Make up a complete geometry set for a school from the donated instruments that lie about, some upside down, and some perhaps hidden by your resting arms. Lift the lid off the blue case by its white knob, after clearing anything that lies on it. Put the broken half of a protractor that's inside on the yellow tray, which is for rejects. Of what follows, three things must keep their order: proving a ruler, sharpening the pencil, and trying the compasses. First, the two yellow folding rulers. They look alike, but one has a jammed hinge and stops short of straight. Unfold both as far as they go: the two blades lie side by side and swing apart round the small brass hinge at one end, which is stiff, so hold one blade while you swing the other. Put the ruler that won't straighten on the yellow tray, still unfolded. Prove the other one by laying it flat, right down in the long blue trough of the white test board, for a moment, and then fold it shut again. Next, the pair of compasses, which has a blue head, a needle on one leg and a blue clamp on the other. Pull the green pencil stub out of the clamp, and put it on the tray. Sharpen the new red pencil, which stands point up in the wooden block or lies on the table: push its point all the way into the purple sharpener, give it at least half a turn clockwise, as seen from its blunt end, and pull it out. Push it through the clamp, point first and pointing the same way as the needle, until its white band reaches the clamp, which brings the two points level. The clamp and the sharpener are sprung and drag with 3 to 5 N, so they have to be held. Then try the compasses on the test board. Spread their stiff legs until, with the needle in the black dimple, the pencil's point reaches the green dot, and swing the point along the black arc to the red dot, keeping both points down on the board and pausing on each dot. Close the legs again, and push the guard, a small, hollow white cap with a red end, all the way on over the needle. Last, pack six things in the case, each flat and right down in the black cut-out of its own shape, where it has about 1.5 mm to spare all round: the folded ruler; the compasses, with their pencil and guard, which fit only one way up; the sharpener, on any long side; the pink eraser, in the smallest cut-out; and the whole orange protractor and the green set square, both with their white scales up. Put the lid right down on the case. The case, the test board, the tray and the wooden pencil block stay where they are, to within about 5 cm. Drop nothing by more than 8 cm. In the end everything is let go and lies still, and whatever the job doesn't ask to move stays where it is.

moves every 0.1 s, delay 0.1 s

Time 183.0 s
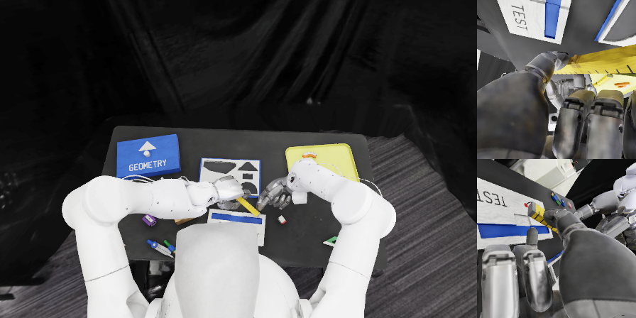C564 R519761322435519426503404472021e576671296 L502757329531595503563477574017e418658297

R497501497501501500500
R498501497
R498500497
R498500498
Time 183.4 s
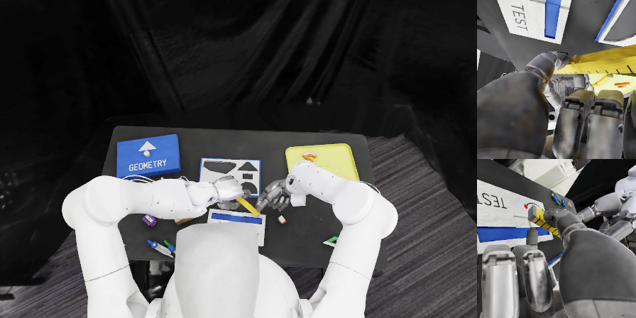C564 R518761321435520427503404472021e576670296 L502757329531595503563477574017e418658297

R498501498
R498501498
R498501498
R498501498
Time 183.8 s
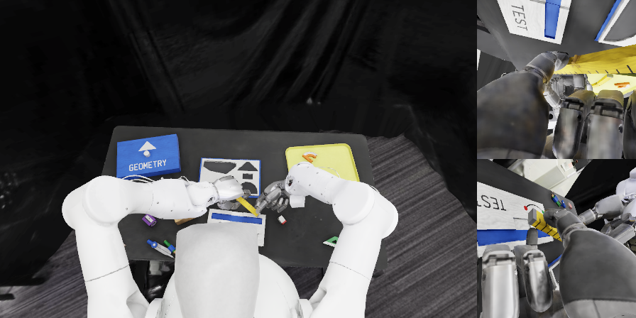C564 R517762320435520427503404472021e576670296 L502757329531595503563477574017e418658297

hold
R499500499501500500492
R498500499501500500492
R497501499
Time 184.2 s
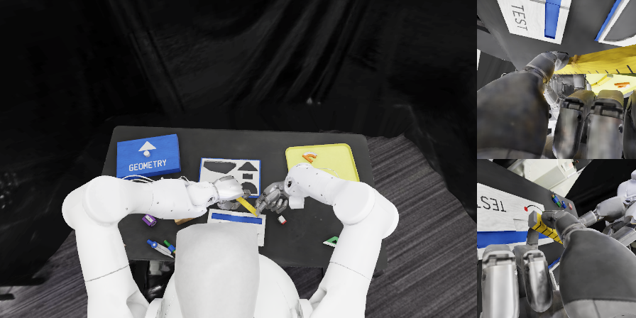C564 R517762319435520427503404471014e577670296 L502757329531595503563477574017e418658297

R497501499
R498500499
R499500500500500500487
R499500501500501500487
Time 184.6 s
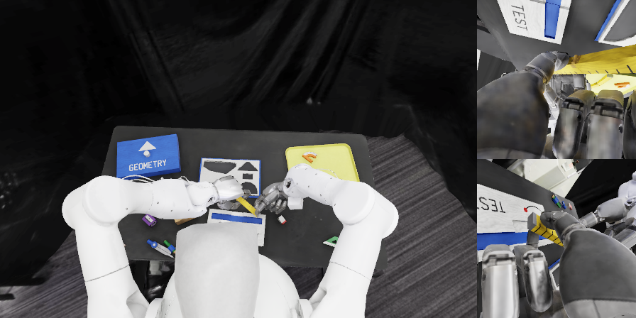C564 R516762318435520427503404471011e576670296 L502757329531595503563477574017e418658297

R500500500500501500492
R500500500500500500492
R500500501500500500492
hold
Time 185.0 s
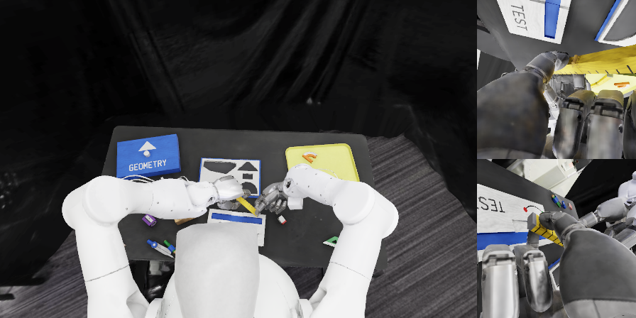C564 R516762318435520427503404471009e576670296 L502757329531595503563477574017e418658297

hold
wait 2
L500500500500501500517
L500500500500501500517
L500500500500500500509
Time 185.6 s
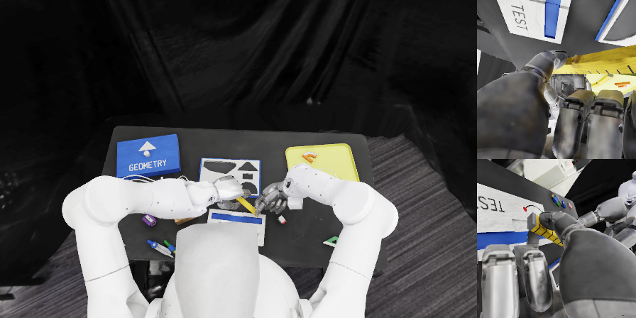C564 R516762318435520427503404471009e576670296 L502757329531595502563477574025e418658297

hold
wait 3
L498494500
L496489500
L496487500
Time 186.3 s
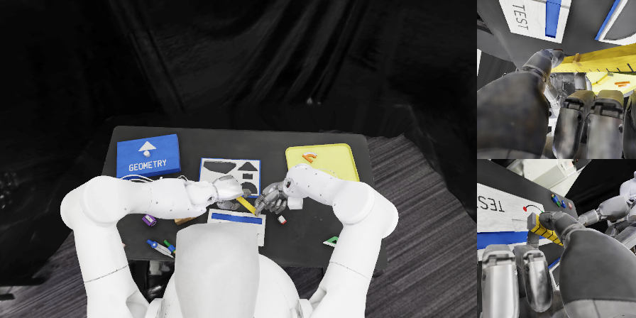C564 R516762319435520427503404471009e576670296 L501755329531595502563477574030e417657297

L496489500
L495489501498499502496
L494488502497498504500
L494487502497498503500
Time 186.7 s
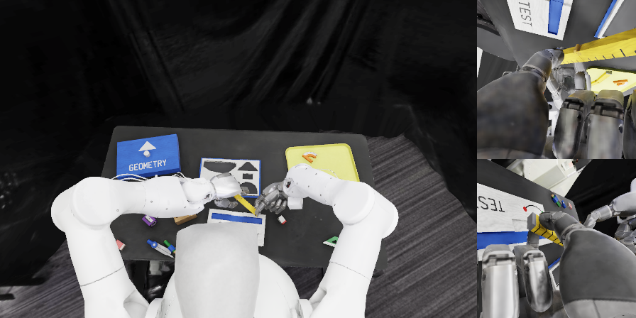C564 R516762318435520427503404471009e576670296 L499750329529596501563480575029e415653295

L494488502496498503500
L495490502497498503500
R501494501504498497492 L494490503496496505500
R502489502507496493492 L493490504493495508500
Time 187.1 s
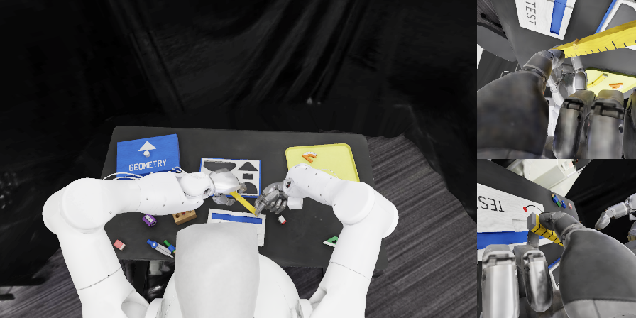C564 R516761318435522427502405470009e576669295 L497746330524597496561488578028e414648293

R502487503508496492492 L493490505492495508500
R502487503509495493492 L493490505493495507500
R503487503509495493492 L492490505493495508500
R502487503509496492493 L492490505493495508500
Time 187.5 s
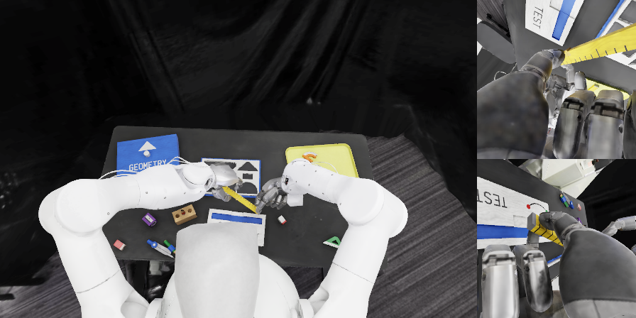C564 R516756319444538426495410458009e576659294 L493741332513598486555505584028e415644291

R502487504509496492493 L493490505493496507500
R502487503509495493493 L493490504492496508500
R502487503508495493493 L493490504492495508500
R503487503508496492493 L493490505493495508500
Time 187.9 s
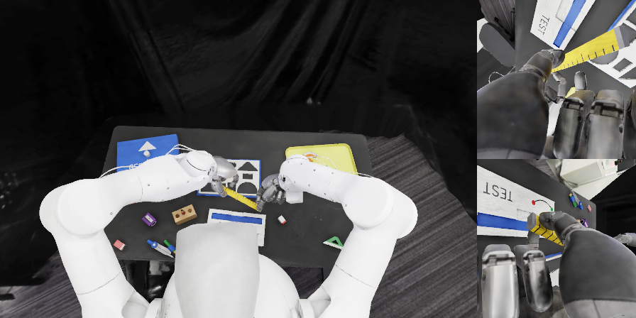C564 R517751320454553429489417445009e576650291 L489737334502597474547522586028e418640290

R503487503509496492493 L493490505493495508500
R502487503509496493493 L493490505493495507500
R502488503509496493493 L492491505493495508500
R502488503509495492493 L492491505492495508500
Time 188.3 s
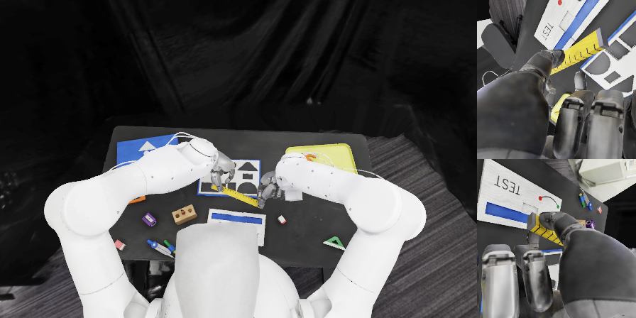C564 R518745322465567435484427434009e574641288 L486733336494593463536537586028e422638290

R502487503509495492493 L493490505493495508500
R502487503509496493493 L493491504493495508500
R503487503509496493493 L492491505492495508500
R503487503508496492493 L492491505492495508500
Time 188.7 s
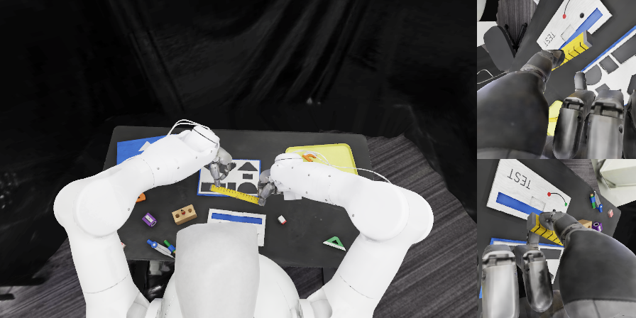C564 R519740323478579443482439423009e572634285 L482728338486586451524551583028e427637291

R501493502504498496493 L496495502496497504500
R500498501
hold
hold
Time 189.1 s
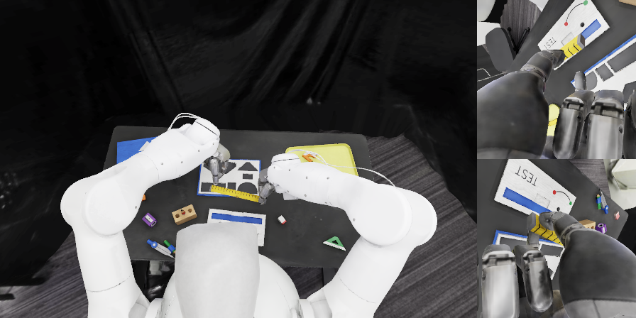C564 R520737323483583446481444419009e571631283 L481726339484583446519556581028e430638291

hold
L499503498500500500494
L498506495500500500494
L498506495
L498505496
L499505496
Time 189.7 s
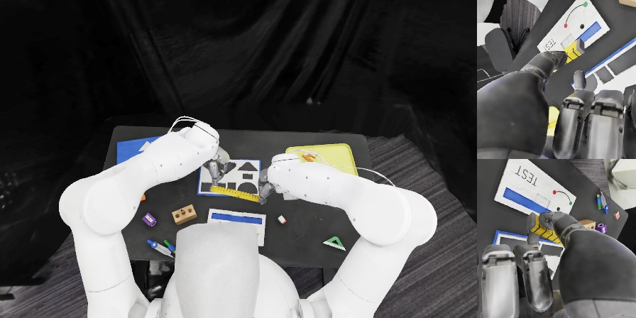C564 R520737323483583446481444419009e571631283 L480729337484583446519556581022e429638291

L499503498
L499503498
L499504497
L499504498
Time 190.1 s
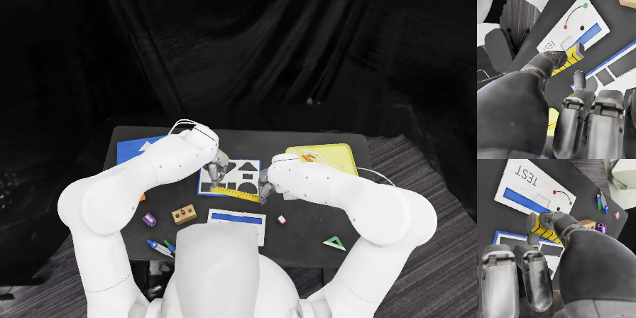C564 R520737323483583447481444419009e571631283 L480730336484583446519556581022e428638291

L499503498500499501500
L498503497
L499503498e494504502
L499503499e494505502
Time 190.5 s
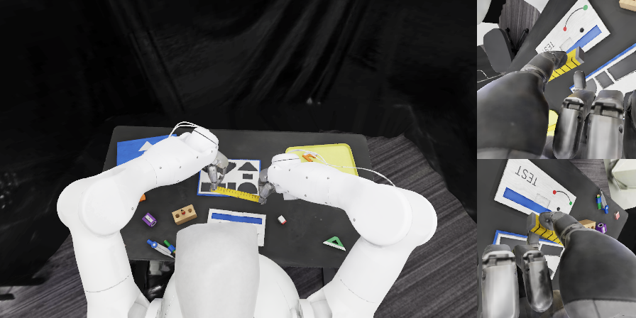C564 R520737323483583447481444419009e571631283 L479732335483583446518556581022e428638291

L499503498
L499502498
L499502498
L499502499
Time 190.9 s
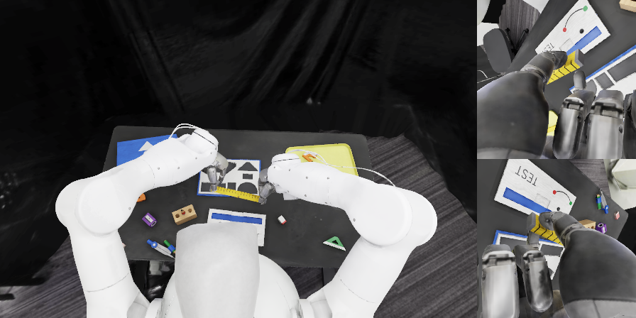C564 R520737323483583447481444419009e571631283 L479733334483583446518556581022e427639291

L500502499500500500493
L500502498500500500493
L501503498
L501503499
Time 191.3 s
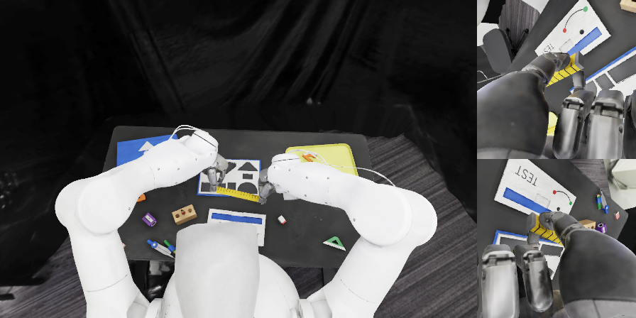C564 R520737323483583447481444419009e571631283 L479734333483583446518556581014e426639291

L500503498
L500502499500500500487
L500500500500500500487
L500500500500500500493
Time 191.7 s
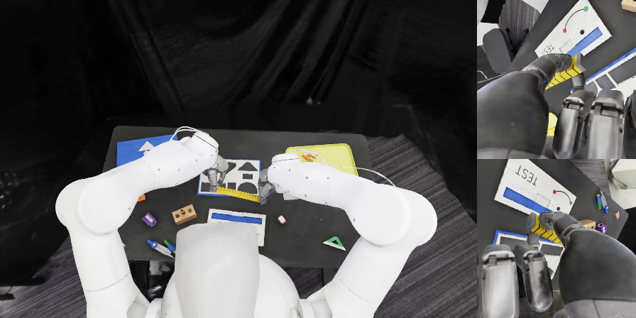C564 R520737323483583447481444419009e572631282 L479734333484583446518556581009e426640292

L500500500500500500493
L500500500500500500493
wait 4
R499505497502504506493 L499504497498496494493
R498509494503509512493 L498509494497492488493
R497510494503510514493 L498510493497490486493
R496510494503510514493 L498510493497490486493
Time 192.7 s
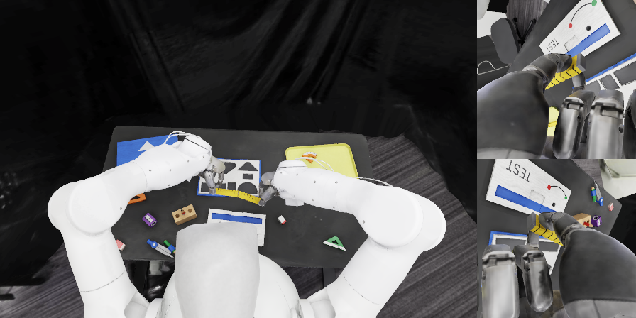C564 R519740322469581451481444419009e577634281 L479737331498582443517556581009e420642291

R496509494503509514493 L500510493496490486493
R495509494504509514493 L501510493496490486493
R494510495504510514493 L501509493497491486493
R494509495503510514493 L502509492496491486493
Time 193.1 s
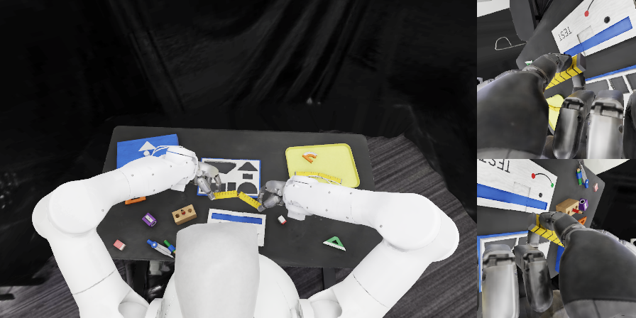C564 R517744319446574461481444420009e587641279 L479741328524578442517556581009e409647290

R493509495503509514493 L503509492496490485493
R492509496504509514493 L503509492497490486493
R492509496504510514493 L504509492496491486493
R491508496503510514493 L505509492496491486493
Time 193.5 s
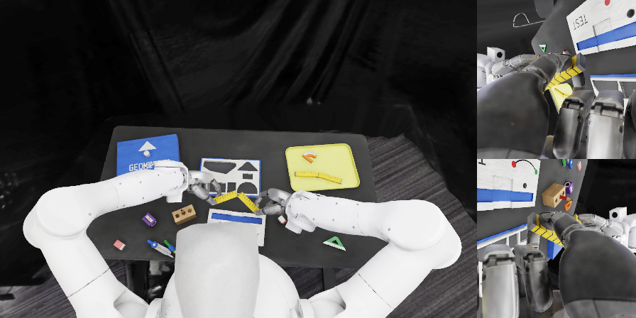C564 R514748317426562473481443420009e595651277 L480745325548567444517556581009e400655288

R491507497503510513493 L506508492497490486493
R490507497503509513493 L506508493497490486493
R489507497503509514493 L507507493496491486493
R490507497503509514493 L507506493496491487493
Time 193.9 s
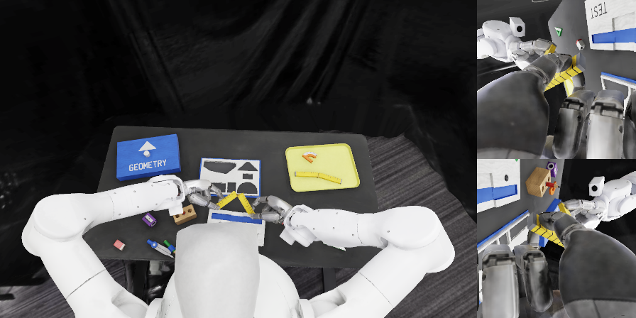C564 R510751316412545488481443420009e599662277 L483749322569552450517556581009e394663286

R494504498502505508493 L504504495498495492493
R495503499502505506493 L504503496498495493493
R492503500503507509493 L506503496498493490493
R493504499502506508493 L505504496498494491493
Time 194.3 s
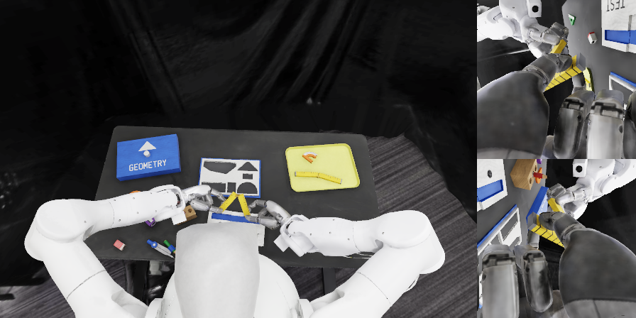C564 R506753315405532499482443420009e601672277 L485751320581539456517556581009e392670285

R494503500502505508493e504525493 L505503497498495493493
R493502500502505508493e505527490 L506503497498495493493
R494502499502505507493 L506503496498495492493e494519495
R495502499502504506493 L504502497499496493493e493519493
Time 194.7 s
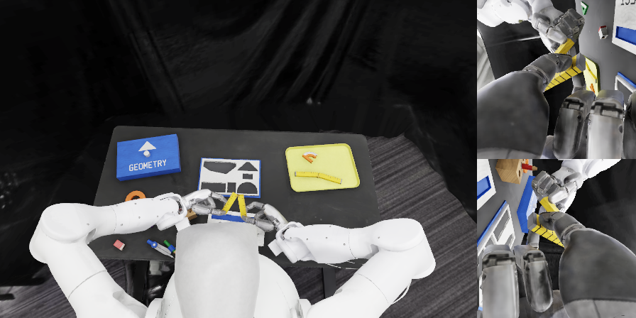C564 R504754315402520507482442420009e602683275 L488752319588528462517556581009e390677285

R495502500501504505493 L503502497499496495493
R495501500501504505493e502521489 L504501498498496495493
R495501500501503505493e504522486 L504501498498497495493
R497501500501503504493 L504501498499497496493
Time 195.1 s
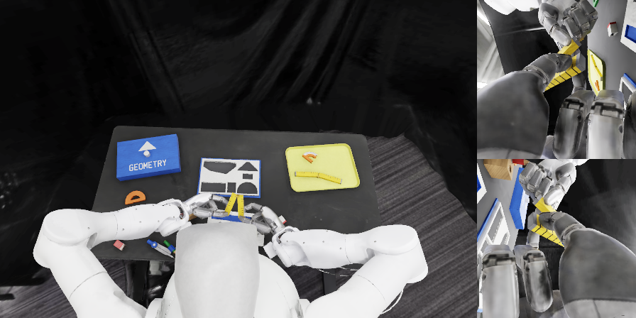C564 R501755315402512514482442421009e602690273 L489753318592520467517556581009e389683283

R497501500502503504493 L503501499500497496493e495515493
R496501500501502504493 L503501499499497496493e494517491
R497501500e502514489 L501501499499498497493
R497500500501502502493e503516486 L502500499500498497493
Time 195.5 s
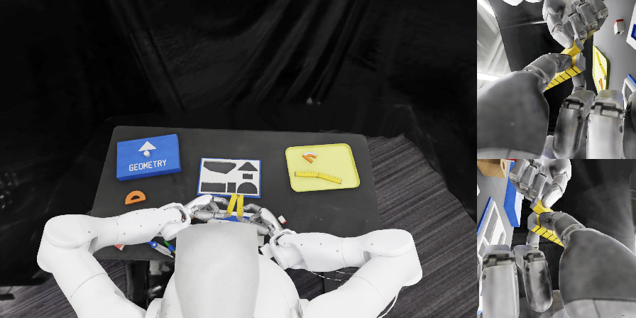C564 R500755315402506517483442420009e601696271 L491754317595514471517556581009e388688281

R497500500501503503493 L503500498499498497493
R497501500501502503493 L503501499499498497493
R497501500501502504493 L503501499499498496493e496515492
R497500500501503504493e499516488 L503500499499498496493e495517490
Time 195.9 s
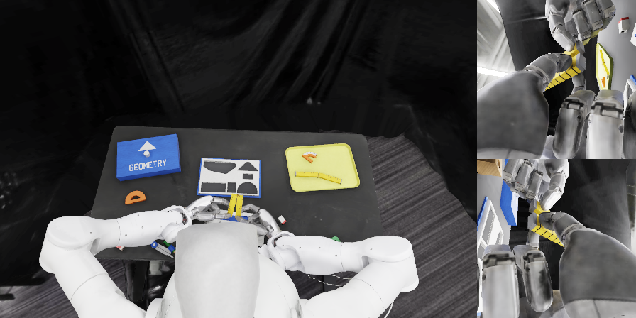C564 R499755315402501521482442420009e601701267 L492754317596509473517556581009e388691280

R496500500501502503493e500518485 L502501498499497497493
R497501500501502503493 L503501499499497497493
R497501500501502503493 L503501499499498496493
R498500500 L502500499
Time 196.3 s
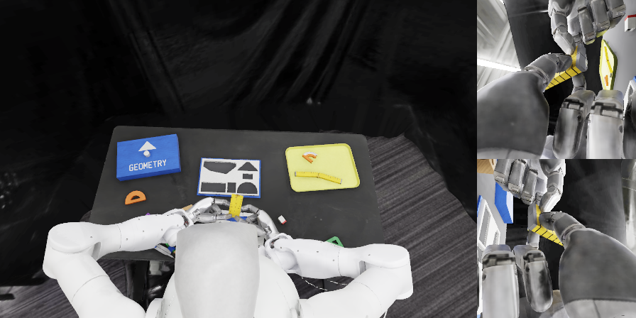C564 R498755316403496524482442420009e601706263 L493754317597504477517556581009e387696277

R498499499e500508491 L502499498e497508493
R498498499e500507491 L502498498e497507493
R498499498 L501499497
R498499499 L501499498
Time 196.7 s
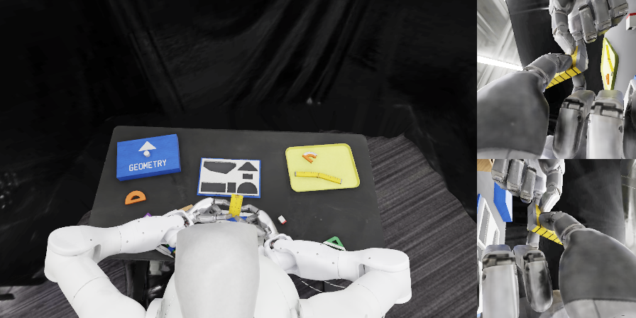C564 R498756316403496525482442420009e601709261 L493754317598503478516556581009e386698276

R498499499 L502499498
R498498499 L502499498
R498498499 L502499498
R498499499 L502498498
R498499499 L502498498
R498498499 L501499498
R498498499 L501499498
R498499499 L502498498
R498499499 L502499498
R498498499 L502499498500500500517
R498498499 L502498498500500500517
R498499499 L501498498500501499511
L500500500
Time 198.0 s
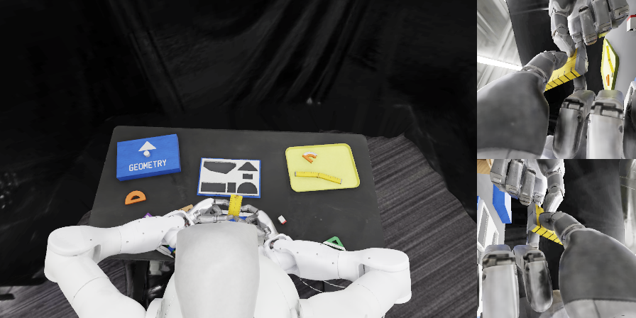C564 R497755315403495524483442420009e601709261 L493754316597503478517556581020e386698276

hold
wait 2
L494500502
L488500503
L486500504
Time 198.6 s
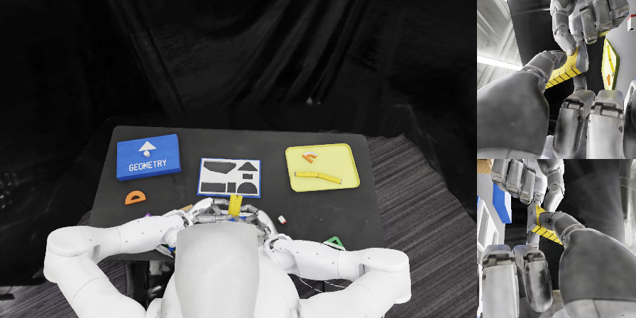C564 R497755315403495524483442420009e601709261 L492754317597502478517556581021e386698275

Re500508488 L491500503
Re501510486 L493496502502501502500e492501490
L491491502504501503500e489499488
L490491503504501503500
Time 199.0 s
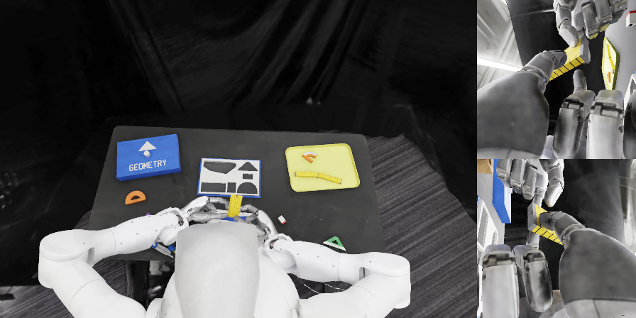C564 R497755315403495524483442420009e601710258 L488753318597505477517554582021e383697272

L491492503504501503500
R506499500496497497493e507496489 L494494502507502505534
R512498500492493494493e514483490 L496496502510503506534
R512498500493494494493 L497497502509503505515
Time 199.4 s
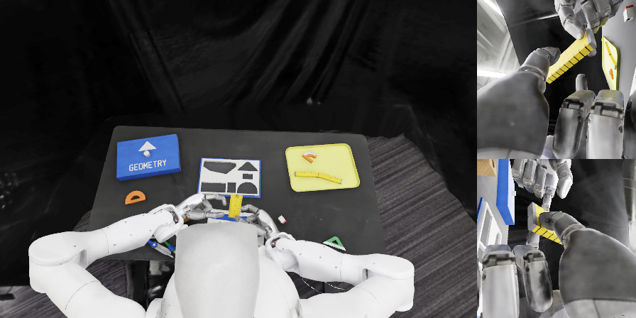C564 R499755315402499521484439422009e603708257 L484749319596514475516547587046e380694270

R512497500493493494493 L498498501509503506500
R513497500492492493493 L499498501510503507500e497498496
R511498501494493494493 L499499502508502506500e497500496
R511498500493492493493 L499499501509502506500
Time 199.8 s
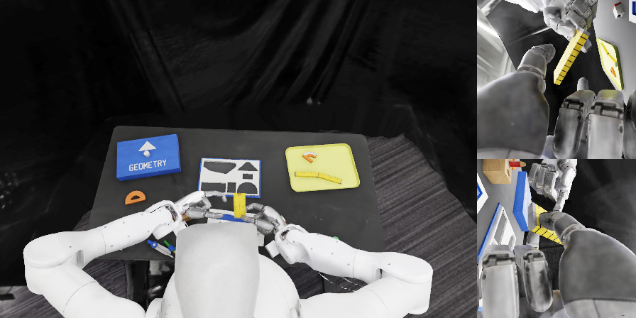C564 R504754315401510510486432428009e608699256 L484748319593526474516536592054e379692269

R513497500491491491493 L500497501512504508500
R510497501494494494493 L500498502508503506500
R510498501493493494493 L502498502509502506500
R512498500490490491493 L503498501513503508500
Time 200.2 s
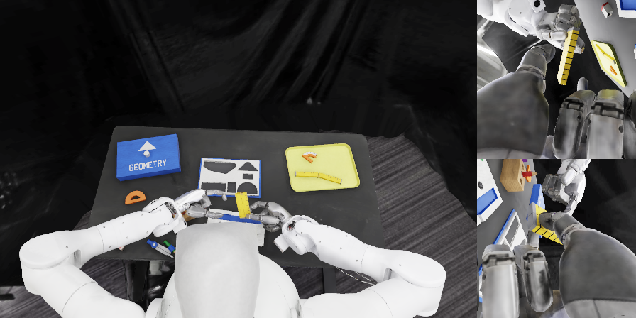C564 R508753315402520496487425435009e610693255 L484747320588540474517524596054e379689269

R512496501489489490493 L504497501513504509500
R511496501489489490493 L505497501513505509500
R510496502490489491493 L505496502514505509500
R509497501489489491493 L506496502514504509500
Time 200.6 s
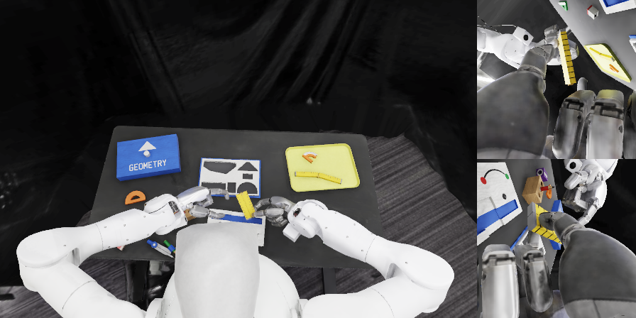C564 R513751316408532476486417446009e611688258 L486746320580557479521507597054e379686271

R509497501489489490493 L507497501514504509500
R508497501490489490493e492487522 L507497501514504509500
R507497501490489490493e488466533 L508496502514504509500
R506496501490489490493 L509497501513504509500
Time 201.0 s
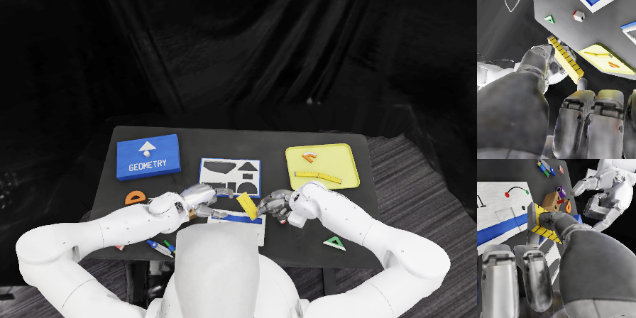C564 R516750316419538455481411458009e607683266 L489745321569571488528489595054e380683273

R503497502495493494493 L506498500507502505500
R501499501496494495493 L505498501506502503500
R502500499493493494493e481474523 L506499501508502505500
R501498501494493494493 L507499500507502505500
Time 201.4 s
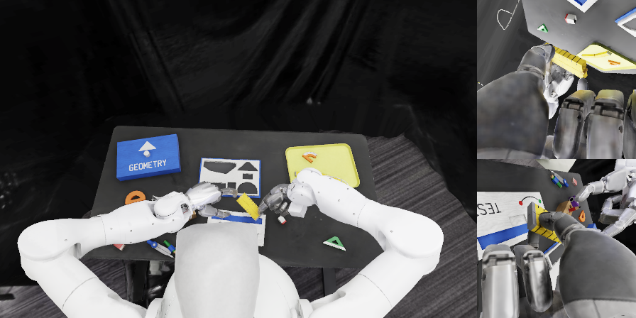C564 R518749316428540443476409465009e601671277 L491744321562578495533479592054e382681276

R500499500496494496493 L505499500505502504500
R499500499496495497493 L505499500505502504500
R499500499496495496493e483485514 L505499500505502504500
R499499499497495496493e482486513 L505500500505501503500
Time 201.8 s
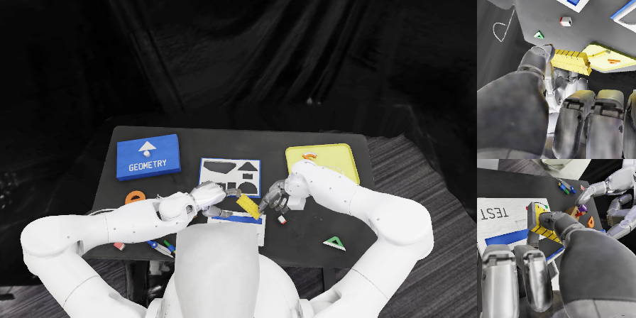C564 R518748316435540435473408470009e593663283 L494743321557582501537474589054e384680278

R499499499497495497493 L504500500504501503500
R499500499496496497493 L504499500504501503500
R499501498497496497493e483490510 L503499500504501502500
R499501498498496498493 L502500500502501502500
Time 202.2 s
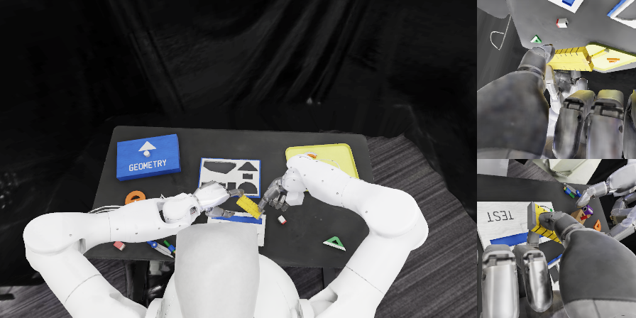C564 R519747317440540430470408473009e587658287 L496743322553585505540470587054e385679280

R498501498498497498493 L503500501502501502500
R498501498497496498493e483492509 L503500500503501502500
R499501498497496498493e479489510 L503500500503501502500
R498501498497496498493 L503500500503501502500
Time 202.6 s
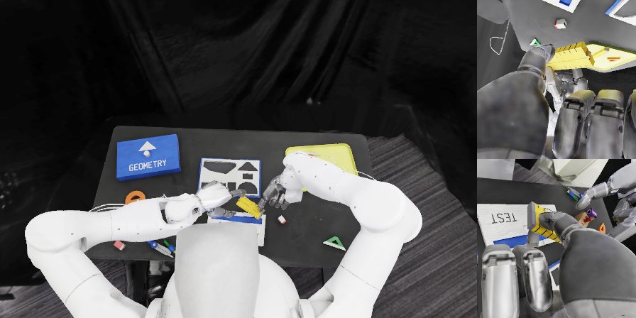C564 R519747317444539427468408475009e580654290 L497742322551586508542467585054e386678281

R498501498497496498493 L503500500503501502500
R498501497497496498493e481493508 L503500500503501503500
R498501497497496498493e476490508 L502500500503501503500
R498501498497496497493 L502500500503501502500
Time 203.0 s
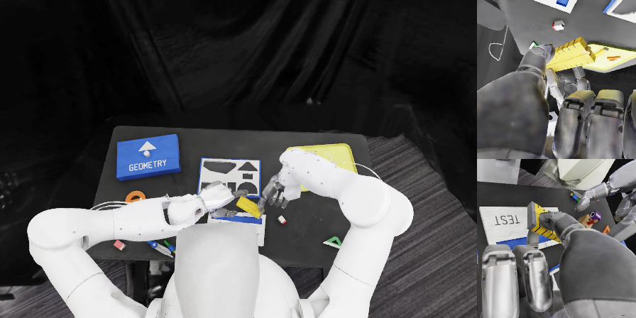C564 R519747317448538424466409477009e574651293 L498742322548587511545465582054e388677282

R498501497497496498493 L503500501503501502500
R498502496498497499493 L502500500
R498502496e485496504
R498502497e486496504
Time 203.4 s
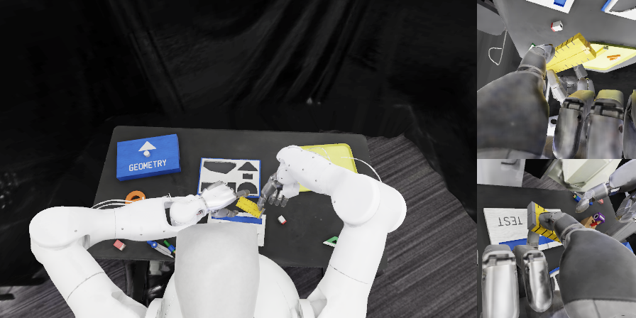C564 R519746317450538422465409479009e570650294 L499742322546588513546463581054e389677283

R498502497
R498503496
R499502498
hold
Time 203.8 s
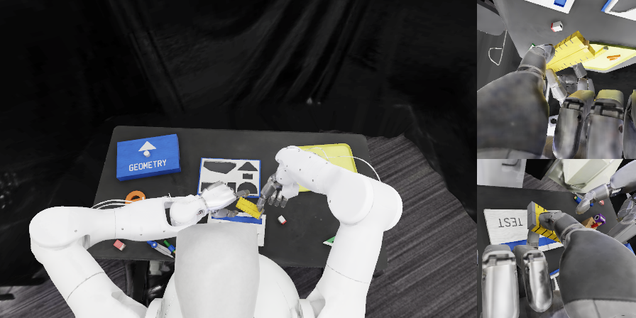C564 R518747317451537421465409479009e567649295 L499742322546588513546463581054e389677283

hold
hold
hold
hold
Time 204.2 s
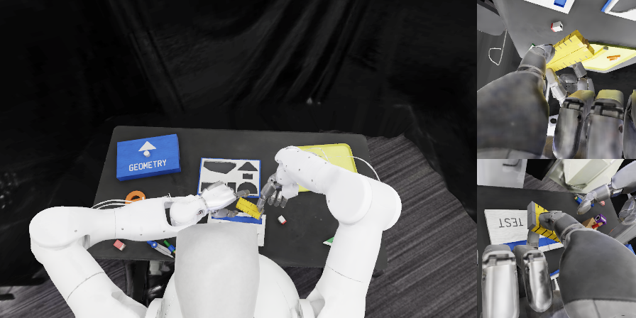C564 R518747317452537421465409479009e567649295 L499742322546588513546463581054e389677283

L501503501500500501494
L502506501500499501494
L503506500
L503505501500500501500
L502505501
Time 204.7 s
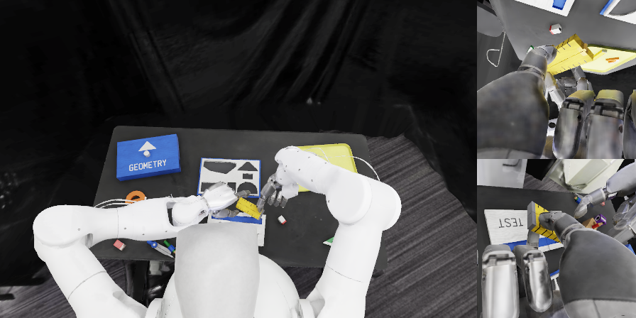C564 R518747317452537421465409479009e566649295 L500744322545588514546464581051e390677284

L501503500
L501503500
L502503500500500501500
L502503500
